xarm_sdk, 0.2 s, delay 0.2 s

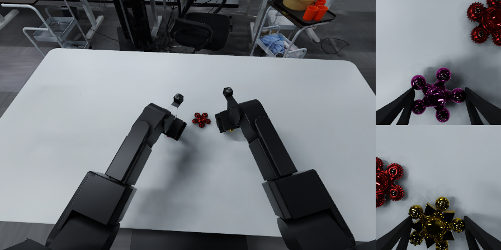R 551 -135 30, 35 11 -93, 31 -95 1, 70. L 526 74 27, 31 -17 -93, -49 -87 -1, 68. Base. Camera 220 22 576, 50 -1 -86, 0 -100 1
right.set_servo_cartesian([550.9, -135.1, 30.1, 179.5, -21.3, 18.2])
right.set_gripper_position(594)
left.set_servo_cartesian([525.8, 74.2, 27.3, -179.6, -20.8, -29.5])
left.set_gripper_position(576)
base.move(0.0, 0.0, 0.0)

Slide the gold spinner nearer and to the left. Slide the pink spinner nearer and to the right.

right.set_servo_cartesian([551.6, -136.5, 25.5, 179.5, -21.2, 18.0])
right.set_gripper_position(548)
left.set_servo_cartesian([526.3, 75.5, 21.8, -179.6, -20.8, -29.4])
left.set_gripper_position(524)
base.move(-0.1, 0.0, 0.0)
